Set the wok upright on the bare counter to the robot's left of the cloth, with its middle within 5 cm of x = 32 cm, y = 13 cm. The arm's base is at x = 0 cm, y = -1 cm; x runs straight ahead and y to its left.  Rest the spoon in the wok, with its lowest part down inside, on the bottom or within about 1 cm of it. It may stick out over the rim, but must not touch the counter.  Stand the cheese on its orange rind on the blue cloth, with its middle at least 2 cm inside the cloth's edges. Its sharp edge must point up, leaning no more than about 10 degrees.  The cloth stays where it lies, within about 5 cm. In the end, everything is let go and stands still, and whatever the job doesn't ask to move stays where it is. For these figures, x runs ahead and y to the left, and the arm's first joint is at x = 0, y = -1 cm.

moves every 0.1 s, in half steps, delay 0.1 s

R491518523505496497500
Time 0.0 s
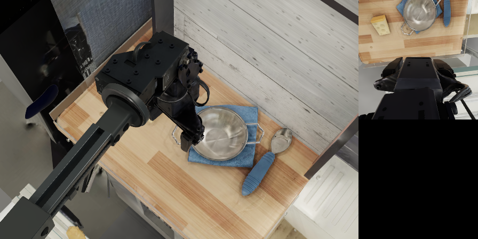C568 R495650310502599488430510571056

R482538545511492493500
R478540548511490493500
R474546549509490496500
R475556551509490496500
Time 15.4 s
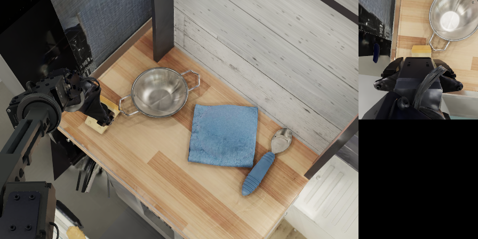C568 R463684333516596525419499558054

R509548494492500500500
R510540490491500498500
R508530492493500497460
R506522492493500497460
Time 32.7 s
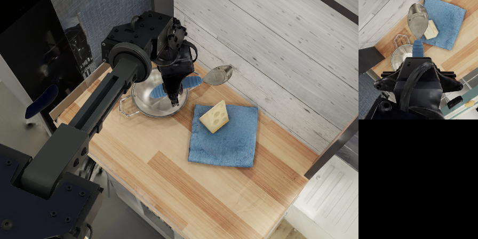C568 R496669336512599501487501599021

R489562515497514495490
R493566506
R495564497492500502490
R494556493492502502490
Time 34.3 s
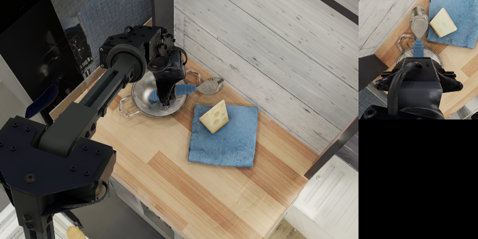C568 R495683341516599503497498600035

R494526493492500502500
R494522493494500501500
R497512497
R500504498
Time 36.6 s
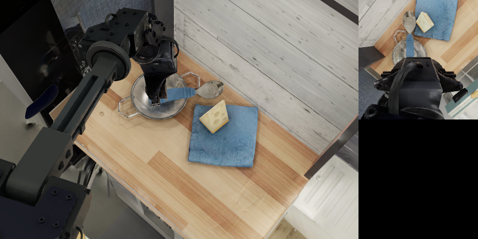C568 R492667334516599498497503600035

hold
hold
hold
hold
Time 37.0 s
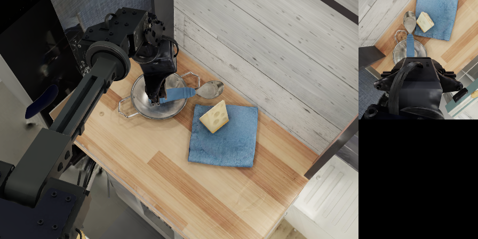C568 R492666334516599498497502600035

hold
hold
hold
hold
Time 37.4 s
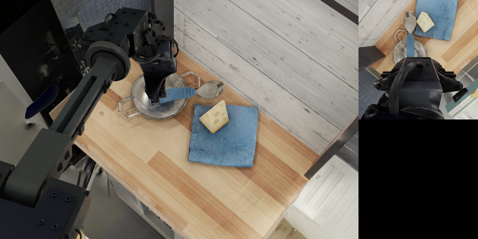C568 R492666334515599498496502600035

hold
hold
hold
hold
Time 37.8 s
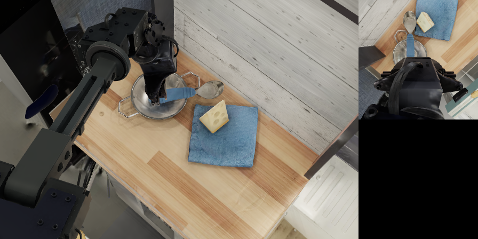C568 R492666334515599498496502600035

hold
hold
hold
hold
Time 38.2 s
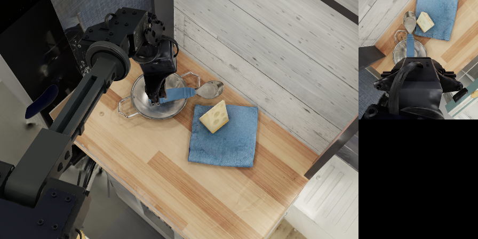C568 R492666334515599498496502600035

done
